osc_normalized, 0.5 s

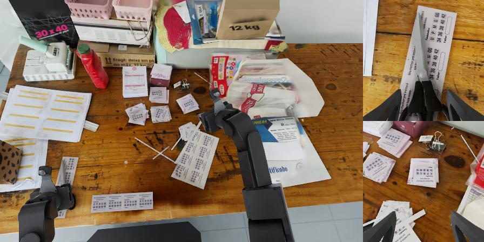R 522 -277 110, 63 32 -71, 45 -89 0, 64. L 304 230 25, 50 5 -86, 9 -100 0, 53. Camera 148 -87 821, 44 -12 -89, -9 -99 8

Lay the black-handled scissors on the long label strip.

[0.000, 0.000, 0.000, 0.000, 0.000, 0.000, -0.29, 0.124, 0.023, 0.277, 0.010, 0.001, -0.001, -0.10]
